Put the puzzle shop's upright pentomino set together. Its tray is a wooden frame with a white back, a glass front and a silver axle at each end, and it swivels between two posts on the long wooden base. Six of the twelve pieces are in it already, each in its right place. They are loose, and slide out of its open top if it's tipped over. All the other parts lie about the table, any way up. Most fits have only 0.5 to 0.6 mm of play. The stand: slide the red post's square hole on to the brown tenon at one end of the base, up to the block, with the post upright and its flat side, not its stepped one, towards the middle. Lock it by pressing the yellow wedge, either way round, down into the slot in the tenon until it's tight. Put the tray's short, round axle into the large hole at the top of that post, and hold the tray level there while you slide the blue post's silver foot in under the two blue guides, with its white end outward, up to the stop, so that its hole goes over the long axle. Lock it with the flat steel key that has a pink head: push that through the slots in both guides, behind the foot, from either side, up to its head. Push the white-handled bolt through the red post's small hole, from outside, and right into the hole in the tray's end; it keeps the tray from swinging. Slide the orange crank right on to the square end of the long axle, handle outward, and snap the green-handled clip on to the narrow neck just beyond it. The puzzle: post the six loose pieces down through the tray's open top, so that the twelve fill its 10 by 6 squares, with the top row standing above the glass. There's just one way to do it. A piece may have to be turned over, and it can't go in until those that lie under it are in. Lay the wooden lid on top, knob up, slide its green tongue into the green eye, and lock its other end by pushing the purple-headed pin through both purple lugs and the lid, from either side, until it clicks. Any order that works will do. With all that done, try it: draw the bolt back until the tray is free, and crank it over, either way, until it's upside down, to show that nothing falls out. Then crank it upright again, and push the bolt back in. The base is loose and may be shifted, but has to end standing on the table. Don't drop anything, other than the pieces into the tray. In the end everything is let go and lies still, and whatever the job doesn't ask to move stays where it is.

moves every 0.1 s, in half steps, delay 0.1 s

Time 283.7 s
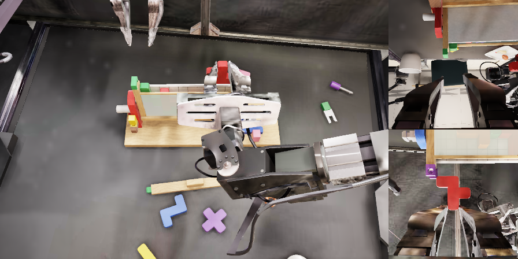C564 R511619337497534594600501502016 L475617346501564423400504501027

R502516500
R500510500
R500504500
hold
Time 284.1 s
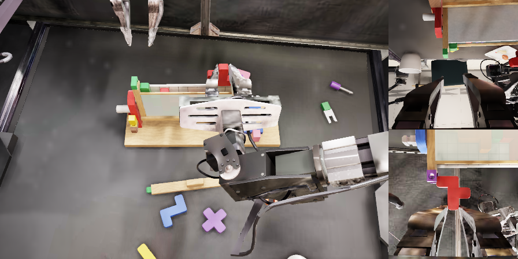C564 R511620337497533594600501503016 L475617346501564423400504501027

hold
hold
hold
R500502500
R500504500
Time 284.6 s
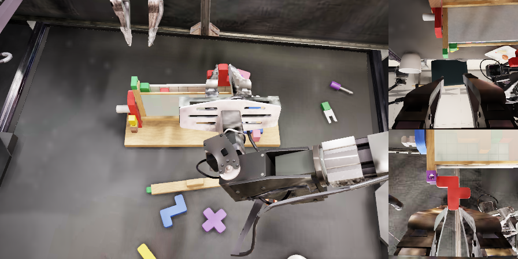C564 R511621337496533594600502503016 L475617346501564423400504501027

R502508500
R502508500
R500512500
R500516500
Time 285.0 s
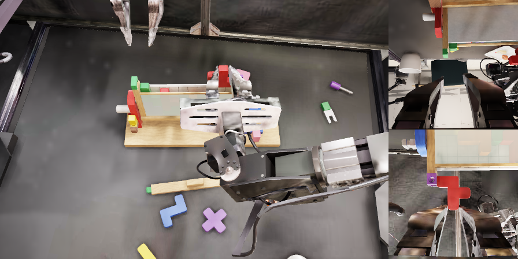C564 R511622337496533594600502503016 L475617346501564423400504501027

R500514500
R500514500
R500514500
R500512502
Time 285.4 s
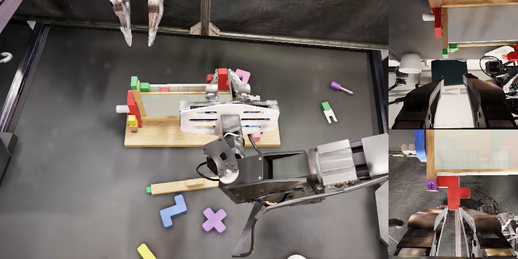C564 R511624337496533594600502503016 L475617346501564423400504501027

R500510502
R502514500
R502512500
R502514500
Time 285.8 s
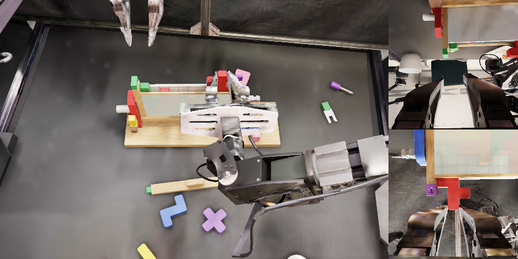C564 R511626337496533594600502503016 L475617346501564423400504501027

R502520500
R500520500
R502526498
R502530498
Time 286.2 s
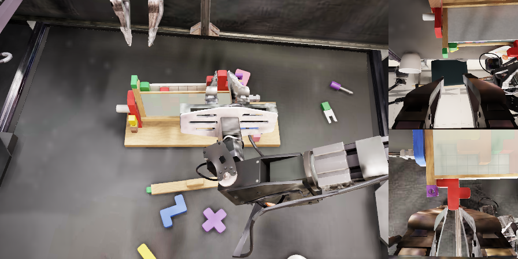C564 R511626337496531595600503503017 L475617346501564423400504501027

R502528498
R502526498
R502530500
R502528498
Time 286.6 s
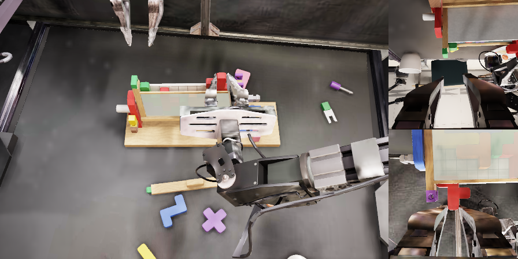C564 R511628337496531595600503503017 L475617346501564423400504501027

R504528498
R504522500
R504516502
R502514500
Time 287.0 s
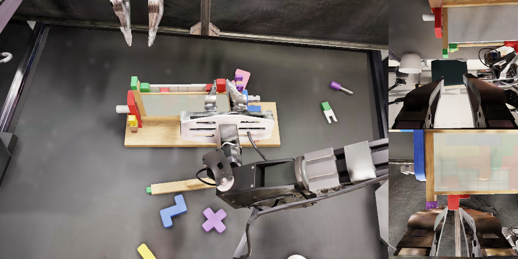C564 R511633337496533594600502504017 L475617346501564423400504501027

R502516500
R502514500
R502508500
hold
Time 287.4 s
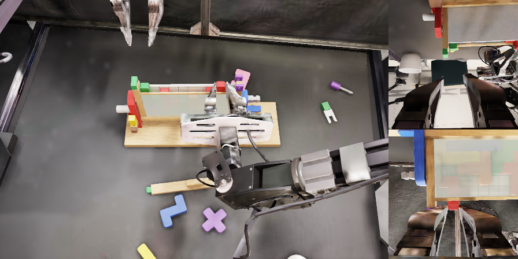C564 R511635337496533594600502503017 L475617346501564423400504501027

hold
hold
R502500500500500500514
R500498500500500500512
R498496500500500502510
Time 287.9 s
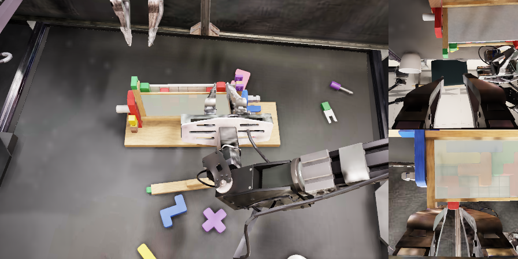C564 R511635337496533594600502503022 L475617346501564423400504501027

hold
hold
hold
R500492482
R501486466
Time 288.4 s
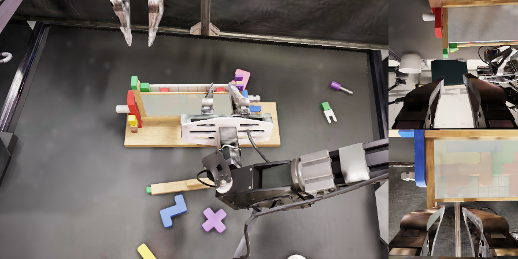C564 R511635337496533594600502503027 L475617346501564423400504501027

R502482458
R499484466
R497468462
R500454454
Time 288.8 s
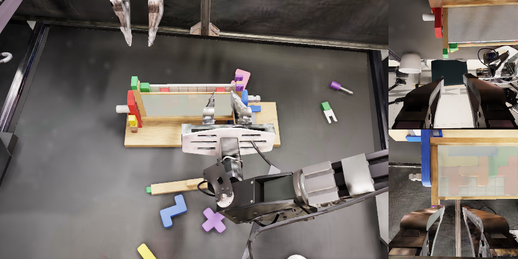C564 R512634332497532595600501503027 L475617346501564423400504501027

R497458460
R494472476
R493482491
R495484494
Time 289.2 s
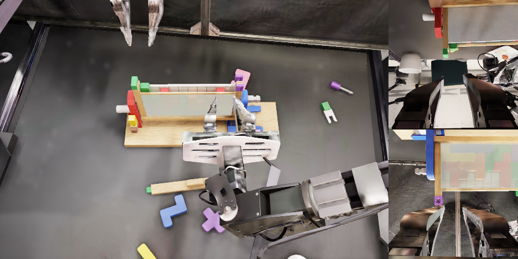C564 R512630327497532595600501503027 L475617346501564423400504501027

R495484494
R495486494
R495490494
R496492496
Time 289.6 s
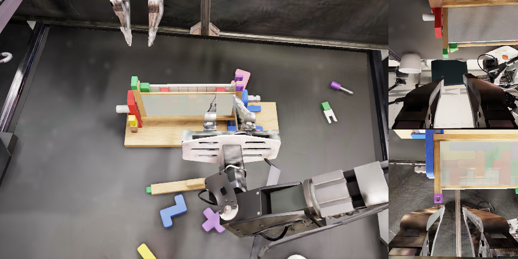C564 R512629327497532595600502503027 L475617346501564423400504501027

R498496498
hold
hold
hold
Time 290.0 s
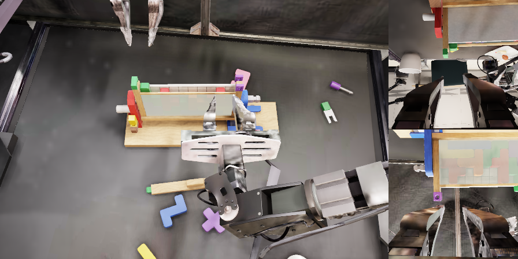C564 R512628327496533594600502503027 L475617346501564423400504501027

hold
R520482498491502511500 L512516477511510493512
R544462498482504522500 L524530458523518488512
R540470501486504519500 L522522458521516490507
R546472500485506517500 L526522448521518490500
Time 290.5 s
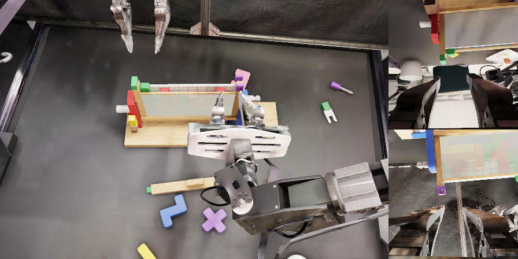C564 R515622326494538592599512502027 L478621342499570429401507509038

R556470501484506519500 L528530449525518490500
R552472501485506517500 L524528454521516490500
R554472501486506519500 L527528445523520488500
R558470503484506519500 L531532441525520488500
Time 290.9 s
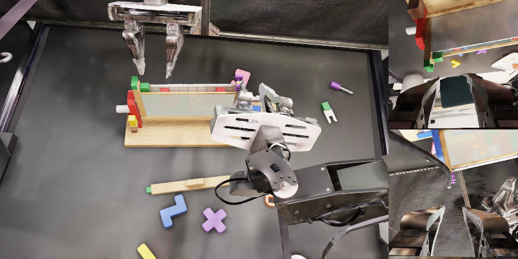C564 R522616325491545589597523498027 L482626335497578437402510518038

R554472503483506518500 L530530449523518488500
R554472503483508518500 L529532443523520488500
R558470503483508518500 L531536445525520488500
R552476503485506515500 L530530449523518488500
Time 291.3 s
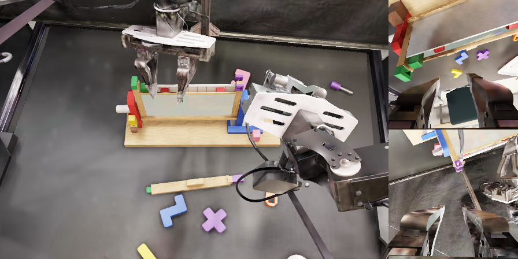C564 R531608325487552585593536493027 L487632326496586449405513530038

R551478506483506516500 L529532443523520488500
R551478506481508518500 L531536443525520488500
R547484504483508516500 L530532449523518488500
R526498504491506507500 L529532443523520488500
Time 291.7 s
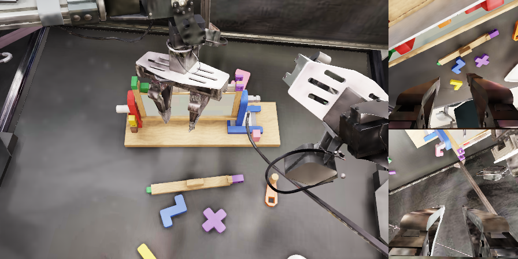C564 R541600325481558579586548485027 L493639315497593463411514543038

R510512503 L531538445525520488500
R500518504 L530536449523518490500
R500518504 L529542443525520492500
R500518504 L531550445527520492500
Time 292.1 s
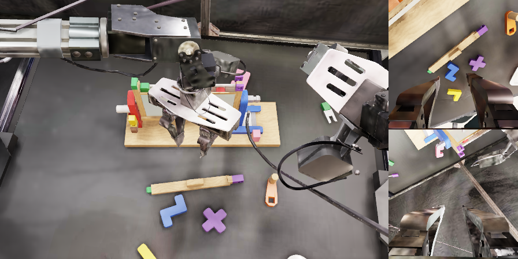C564 R542599324481559578585550483027 L498642307500597475417514553038

R500518504 L530546449523518492500
R498516504 L532544447523518490500
R498510502 L534546447527518490500
R498506502 L530542455523516490500
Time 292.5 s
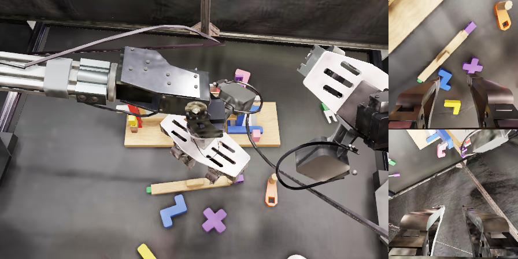C564 R542601325483560578586548483027 L503649298504599489423510563038

L534538449525520490500
L536530455525520488500
L533528461523516488500
L527528469517512490500
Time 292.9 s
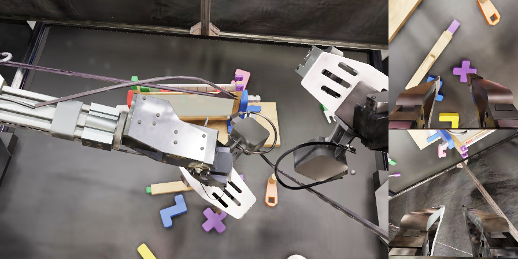C564 R542601325483560578586547482027 L508656289509600504432504573038

L521532486511508493500
L518532496508506495500
L516526501506504495500
L512526499506502497500
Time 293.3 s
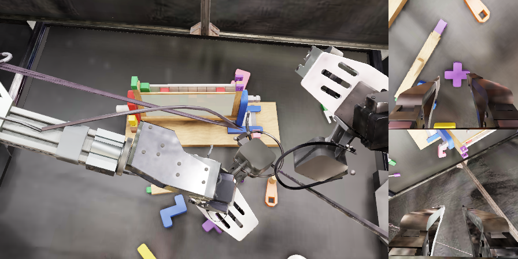C564 R542601325483560578586547482027 L510661286512599508435502576038

L512524497506502497500
L510522495506504497500
L511518493506504495500
L512518495504504496500
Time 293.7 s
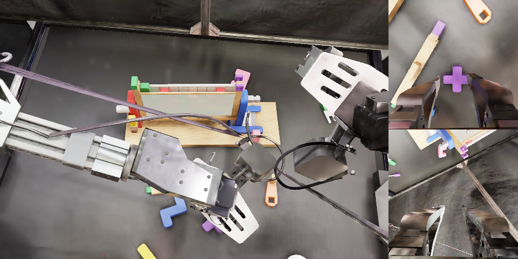C564 R542601325483560578586547482027 L511663286512599509436501576038

L508516495
L504512500
L504506500
L502506500
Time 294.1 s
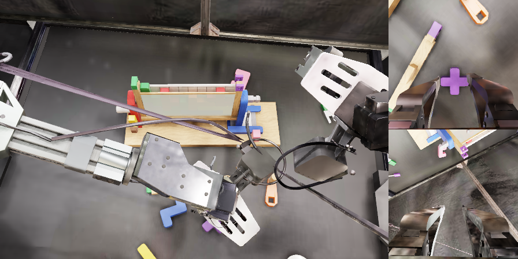C564 R542601325483560578586547482027 L512665286514599510436501577038

L502504498
hold
hold
hold
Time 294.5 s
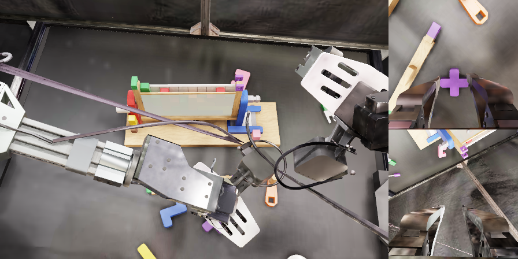C564 R542601325483560578586547482027 L512665286514598511437501577038

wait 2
L502514502
L502522504
L504526504
L502518504
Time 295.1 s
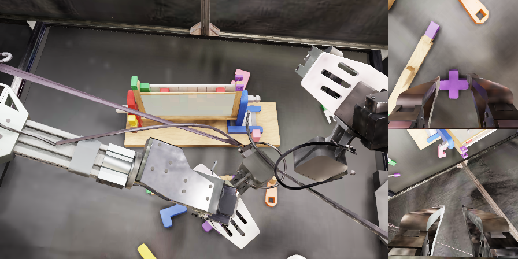C564 R542601325483560578586547482027 L513668285514598511437501578038

L501516506
L501516506
L501518508
L501520508
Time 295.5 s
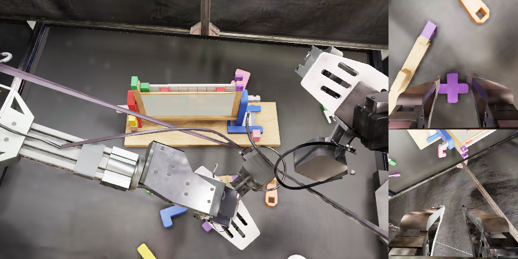C564 R542601325483560578586547482027 L513671285515598510437501578038

L499522508
L499516506
L497510508
L497506508
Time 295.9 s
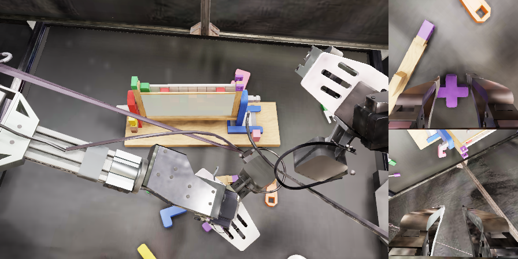C564 R542601325483560578586547482027 L513673285515598510437501578038

L499502508
L497504510
L497504508
L497504508
L499502506
L498502504
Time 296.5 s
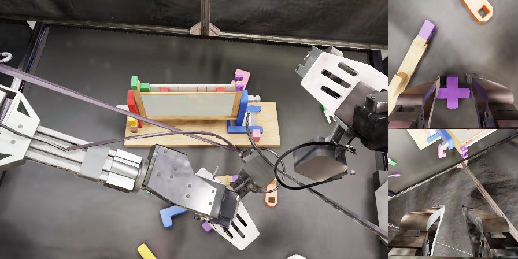C564 R542601325483560578586547482027 L513673286514598511437501578038

hold
hold
hold
L500500500500500502461
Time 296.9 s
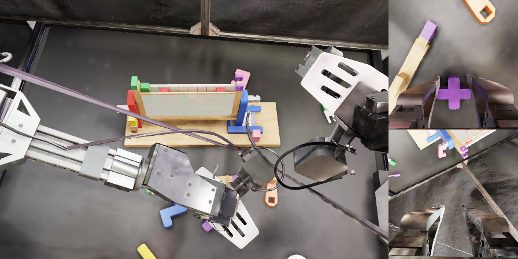C564 R542601325483560578586547482027 L513673286514598511437501578038

L500500500500500502461
L502496500500500500475
L504496500500500498486
L504498500500500500486
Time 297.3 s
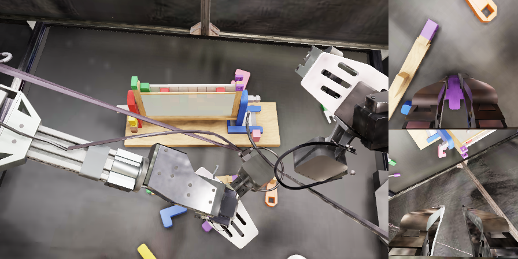C564 R542601325483560578586547482027 L513674286513599511437500578014

L502496498500500500486
L504498500
hold
L504496498
hold
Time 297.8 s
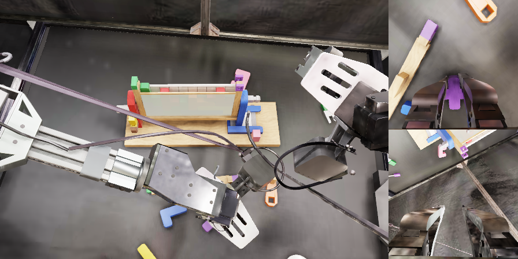C564 R542601325483560578586547482027 L513674286513599511437500578014

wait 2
L500472500
L500448500
L502426500
L504410498
L506430495497500494490
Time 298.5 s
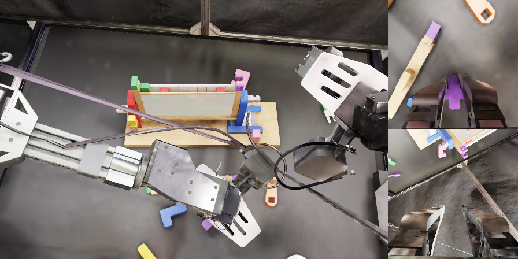C564 R542601325483560578586547482027 L512668287511599512436498577014

L506456495
L504474496
L502480496
L504480496
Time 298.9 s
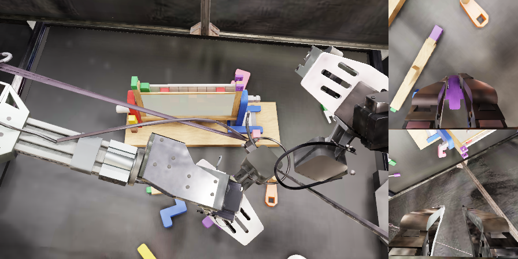C564 R542601325483560578586547482027 L513664287512599512436499577014

L504478496
L502484496
L502492500
L500496496
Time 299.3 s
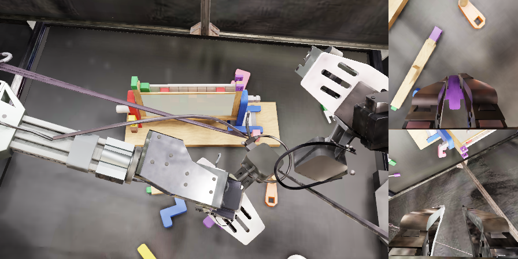C564 R542602325483560578586547482027 L513661286513598511436500577014

hold
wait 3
L497490512514494495490
L494480529527488488490
L489474537537484485490
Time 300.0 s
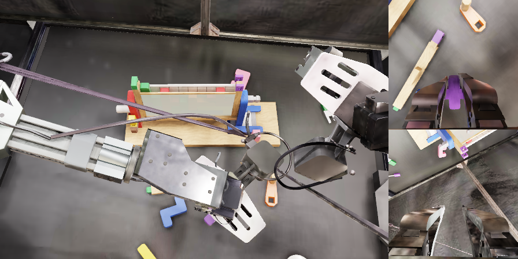C564 R542602325483560578586547482027 L513660288515598515434498575014

L487472535541484484490
L485472539541484486490
L486470547541484486490
L484468550541484486490
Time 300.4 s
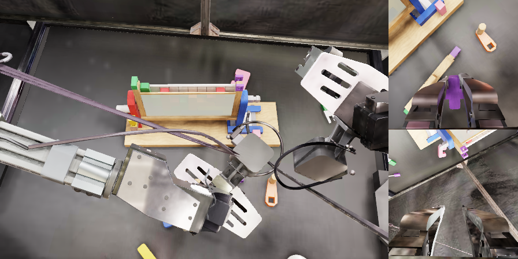C564 R542602325483560578586547482027 L512654295522590538426490566014

L484468552543484486490
L484466550543484484490
L482466552543484484490
L484464552543484484490
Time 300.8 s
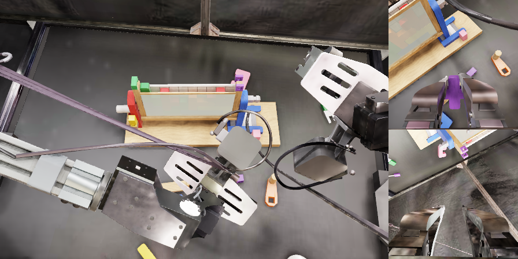C564 R542602325483560578586547482027 L510646304525573563417483553014

L482466552543484486490
L484466552543482486490
L484466550543482486490
L484472550543482488490
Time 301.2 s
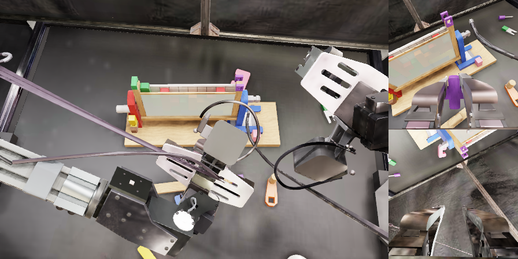C564 R542602325483560578586547482027 L508637313524554581410483539014

L482480552543482490490
L482482550543482490490
L482480552545482488490
L484482552545482488490
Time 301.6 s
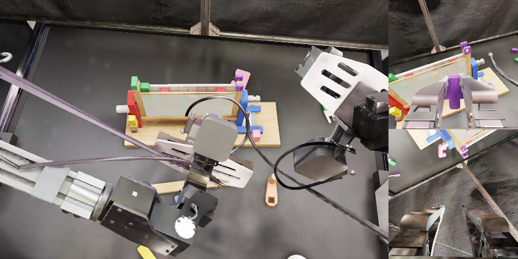C564 R542602325483560578586547482027 L507630320520534592405484527014

L485482556545480490490
L485482556543480490490
L485478554543480488490
L488476549543482486490
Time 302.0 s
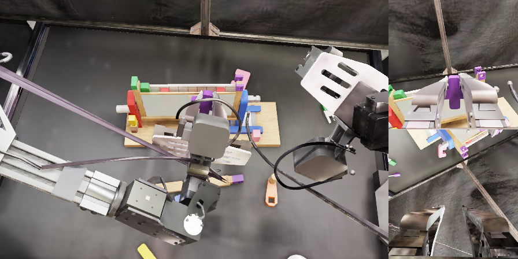C564 R542602325483560578586547482027 L504623329510507599401489511014

L490476545543482486490
L495492535533486489490
L496510522526490494490
L499522516520492496490
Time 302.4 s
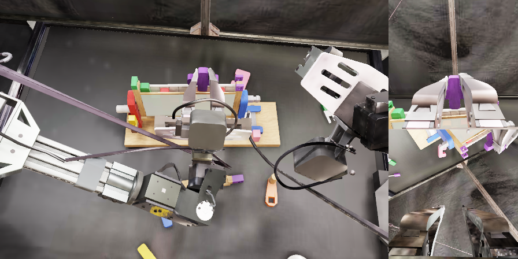C564 R542602325483560578586547482027 L502618335502488599400495501014

L499526512518494496490
L499524510514494499490
L499520508508496499490
L499518506
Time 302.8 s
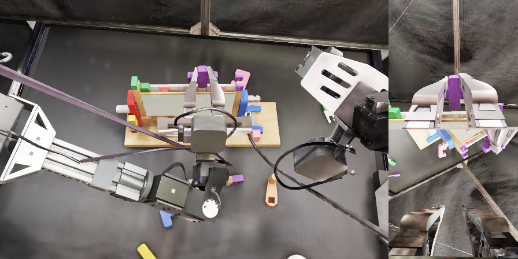C564 R542602325483560578586547482027 L502620337498481598400498498014

L499518506
L500518504
L500516504
L500518502
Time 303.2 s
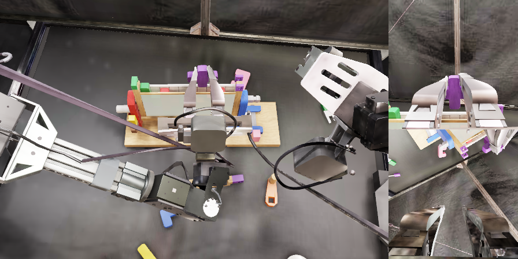C564 R542602325483560578586547482027 L502620337498480598400498497014

L498514504
L500506504
L500504500
hold
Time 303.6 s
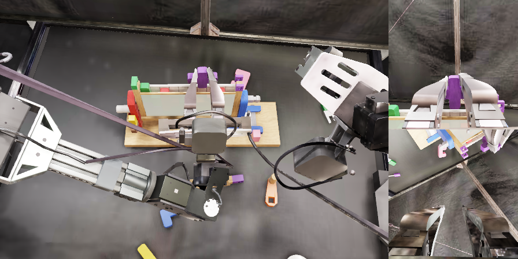C564 R542602325483560578586547482027 L502622337497479598400498497014

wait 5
L500508500498500502490
L500514500494502503490
L500516500494502503490
L500510502
L500506498
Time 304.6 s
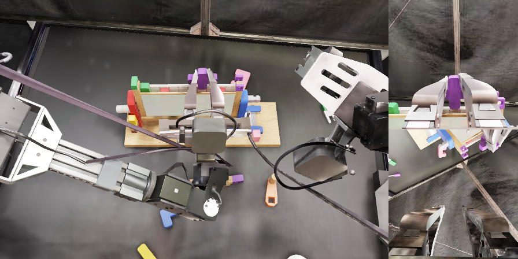C564 R542602325483560578586547482027 L502623338498481598400497497014

L498504500
L500504498
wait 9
L500502500
L500506498
L500508498
L500510498
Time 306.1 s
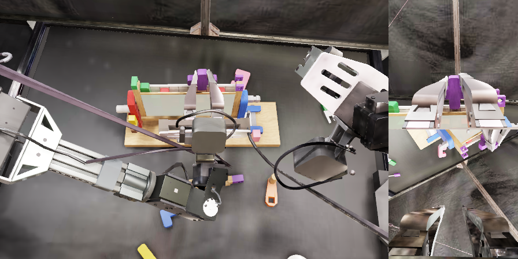C564 R542602325483560578586547482027 L502624338498482598400497497014

L500514498
L500516498
L500512498
L500514498
